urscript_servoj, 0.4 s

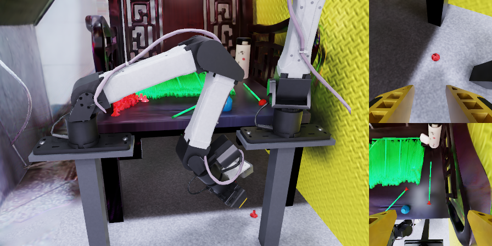R joints -14 76 98 -83 -6 -10, 274 -278 657, 50 -1 -87, -3 -100 -1, 94. L joints -80 163 53 60 -11 -12, 101 -153 104, 30 -58 -76, -90 -44 -2, 41. Camera -581 75 638, 92 -10 -39, -11 -99 0
servoj([-0.2402, 1.3263, 1.7085, -1.4448, -0.1031, -0.1783]) # right
rq_move(0) # right
servoj([-1.4013, 2.8468, 0.9188, 1.0461, -0.1973, -0.2095]) # left
rq_move(145) # left

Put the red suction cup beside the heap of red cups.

servoj([-1.3463, 2.9543, 1.0733, 1.0120, -0.0740, -0.0825]) # left
